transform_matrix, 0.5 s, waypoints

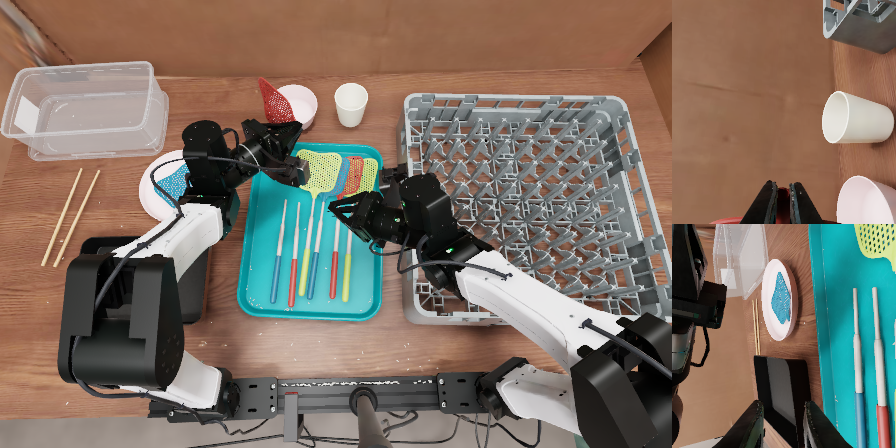R 318 29 170, 41 81 -42, -13 -41 -90, 17. L 469 103 205, 68 -71 -18, -29 -2 -96, 8. Camera 70 35 793, 33 0 -94, -2 -100 -1
right matrix: 0.901 -0.129 0.413 0.318 -0.428 -0.406 0.808 0.029 0.064 -0.905 -0.421 0.170; gripper: 0.017
left matrix: -0.680 -0.286 0.675 0.469 -0.699 -0.025 -0.715 0.103 0.221 -0.958 -0.183 0.205; gripper: 0.008

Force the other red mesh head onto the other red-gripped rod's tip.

right matrix: 0.835 -0.065 0.547 0.321 -0.402 -0.751 0.524 0.090 0.376 -0.658 -0.653 0.114; gripper: 0.018
left matrix: -0.665 -0.256 0.701 0.479 -0.719 -0.033 -0.694 0.113 0.201 -0.966 -0.162 0.218; gripper: 0.000
